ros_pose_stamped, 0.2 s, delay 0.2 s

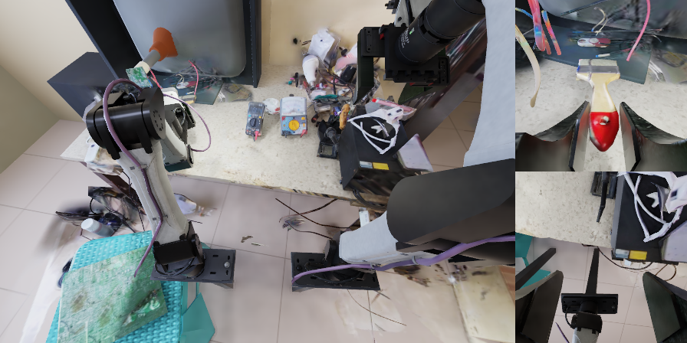R 276 -224 324, 51 1 -86, 0 -100 0, 87. L 498 307 107, 97 21 10, 20 -98 3, 32. Camera -76 0 568, 56 4 -83, 4 -100 -2
right_pose: {position: {x: 0.2756, y: -0.2243, z: 0.3239}, orientation: {x: -0.965, y: -0.001, z: -0.263, w: 0.002}}
right_gripper: {position: 0.0866}
left_pose: {position: {x: 0.4979, y: 0.3073, z: 0.1071}, orientation: {x: -0.666, y: -0.082, z: -0.738, w: 0.065}}
left_gripper: {position: 0.0318}

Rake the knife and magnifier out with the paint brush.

right_pose: {position: {x: 0.2756, y: -0.2244, z: 0.3239}, orientation: {x: -0.965, y: -0.001, z: -0.262, w: 0.002}}
left_pose: {position: {x: 0.5762, y: 0.2995, z: 0.0977}, orientation: {x: -0.628, y: -0.157, z: -0.745, w: 0.162}}
left_gripper: {position: 0.0000}
